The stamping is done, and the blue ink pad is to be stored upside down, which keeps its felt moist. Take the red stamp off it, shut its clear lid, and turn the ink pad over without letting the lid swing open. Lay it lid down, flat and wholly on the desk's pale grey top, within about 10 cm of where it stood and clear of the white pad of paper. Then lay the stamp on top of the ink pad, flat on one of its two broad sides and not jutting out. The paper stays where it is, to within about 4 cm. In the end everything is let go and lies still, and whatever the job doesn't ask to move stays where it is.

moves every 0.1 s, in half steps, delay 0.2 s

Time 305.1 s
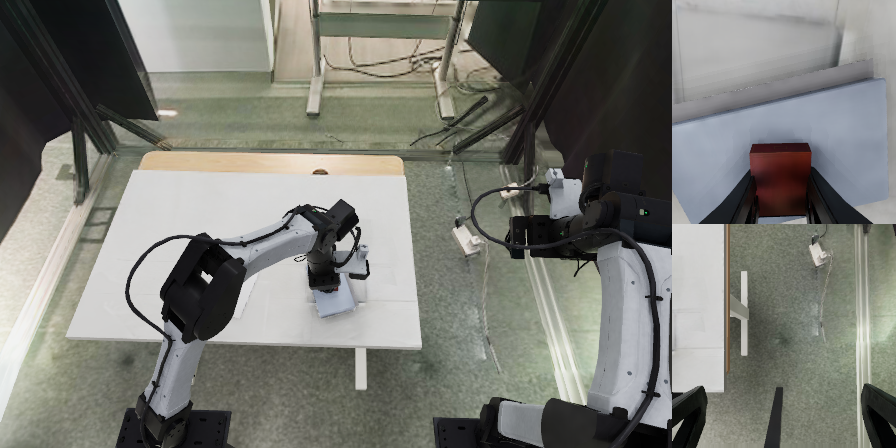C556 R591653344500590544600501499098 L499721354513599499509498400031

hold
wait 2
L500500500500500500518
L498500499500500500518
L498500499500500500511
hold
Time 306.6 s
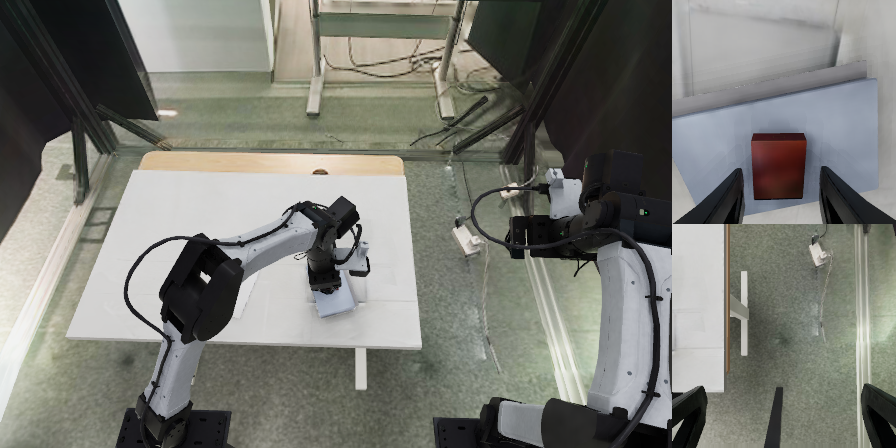C556 R591653344500590544600501499098 L499716354512599500512498401048

L476408475502474489500
L479438477497480493500
L486464481496486495500
L490476486497492498500
L495478490498496496500
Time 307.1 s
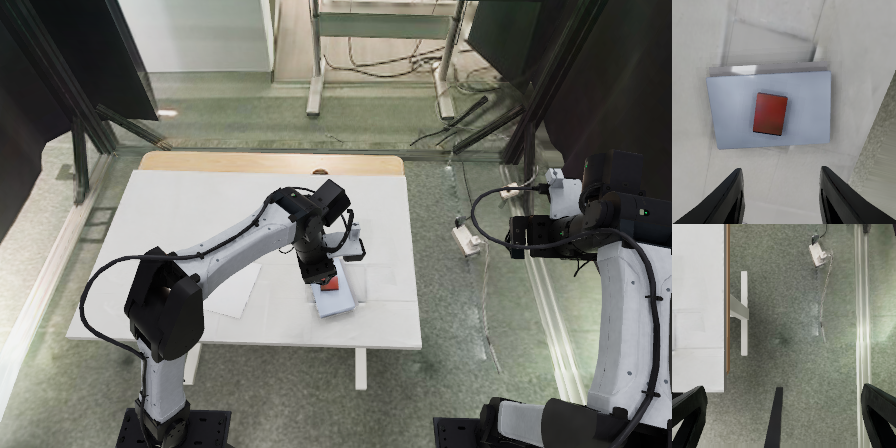C556 R591653344500590544600501499098 L496699351518598506525501403048

L495478490
L497476493
L497476493502498494500
L499478494502500494500
L499482497
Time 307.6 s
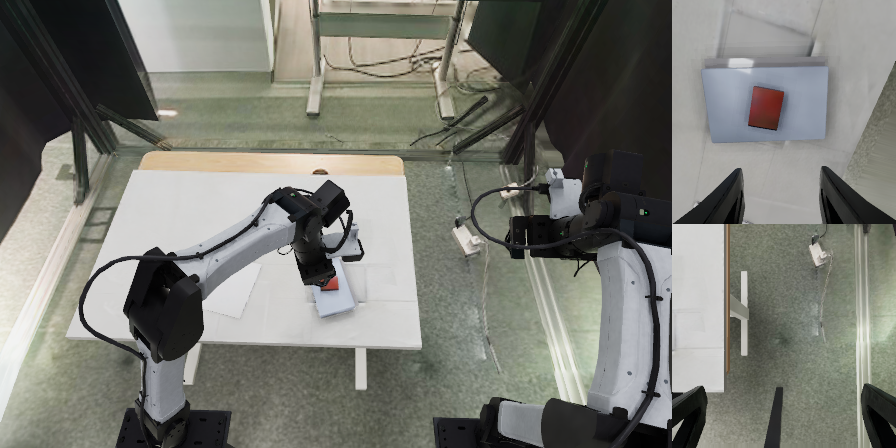C556 R591653344500590544600501499098 L495698350516599504528499404048

L498494496
L498504499
L497506501
L497506501
L497506501
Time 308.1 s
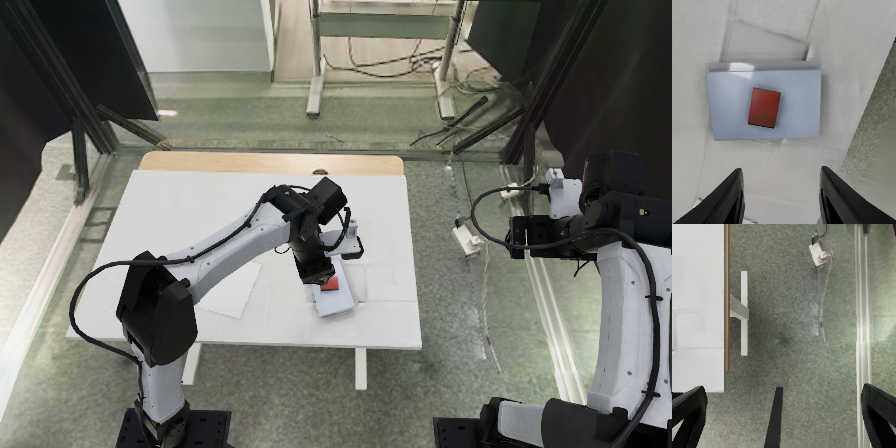C556 R591653344500590544600501499098 L495695349519598505528499404048

L498506499
L498506499
L500504500
hold
hold
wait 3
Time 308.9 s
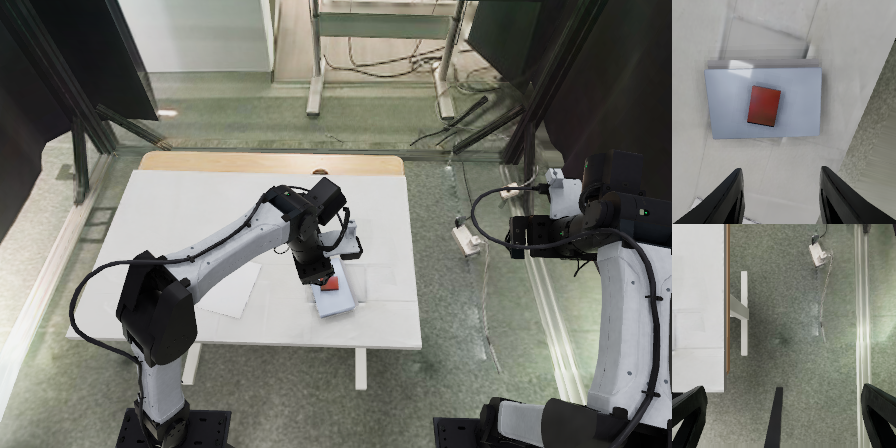C556 R591653344500590544600501499098 L495695349519598505528499404048

hold
hold
hold
hold
hold
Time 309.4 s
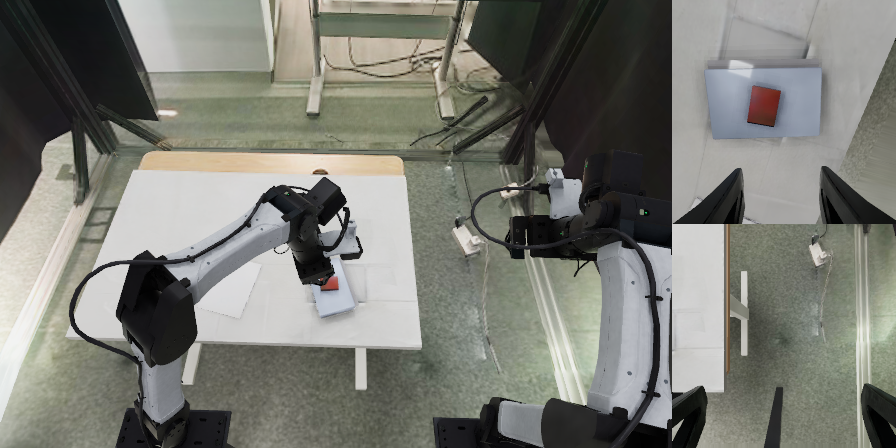C556 R591653344500590544600501499098 L495695349519598505528499404048

hold
hold
hold
hold
hold
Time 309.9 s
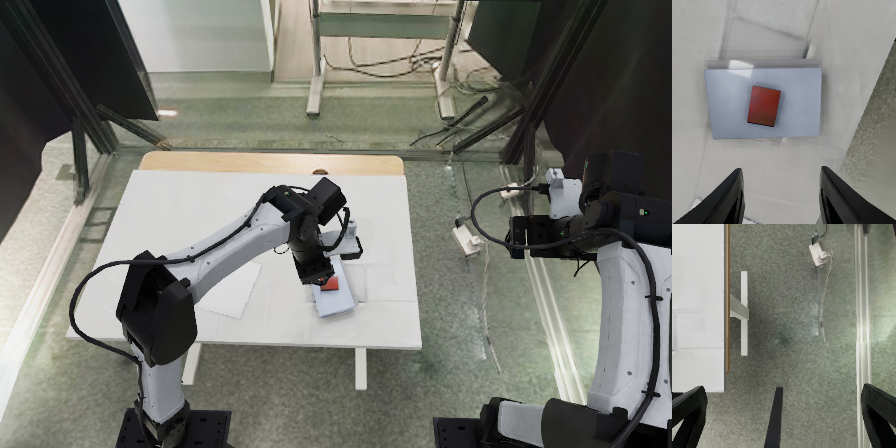C556 R591653344500590544600501499098 L495695349519598505528499404048

done
